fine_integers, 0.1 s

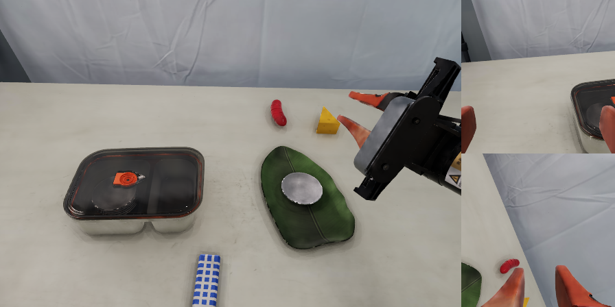R 310 -164 251, 86 46 -21, 41 -39 83, 25. L 182 310 194, 98 7 -18, 5 -99 -11, 99. Camera -7 -6 485, 71 -1 -70, 1 -100 2
30952,-16429,25118,16227,15159,17395,2471,18206,30951,19370,-23302,482,-19294,9940

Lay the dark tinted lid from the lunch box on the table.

33086,-7688,20913,9898,20685,17003,2363,18208,30924,19370,-23308,500,-19301,9940
